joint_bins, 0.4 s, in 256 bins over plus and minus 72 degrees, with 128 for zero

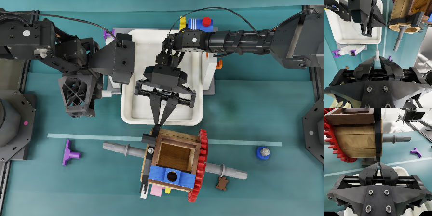R joints -22 41 -6 61 81 -127, 8 22 75, -87 18 -47, 20 98 1, 0. L joints 8 -14 22 -3 71 6, 39 148 209, -2 -20 -98, -100 -3 2, 13. Camera -176 0 785, 30 2 -95, 3 -100 -1

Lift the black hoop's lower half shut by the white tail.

128 128 128 128 128 128 0 98 139 131 133 113 110 0
